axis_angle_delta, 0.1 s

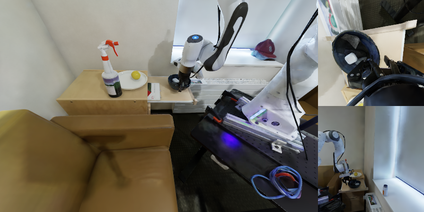R 448 50 50, 14 -15 -98, -65 73 -21, 46. Camera 105 623 502, 48 -51 -71, -68 -73 6

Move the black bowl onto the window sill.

position: 0.4 0.1 -0.2; rotation: -0.61 -0.79 0.00 0.5; gripper: 0.6
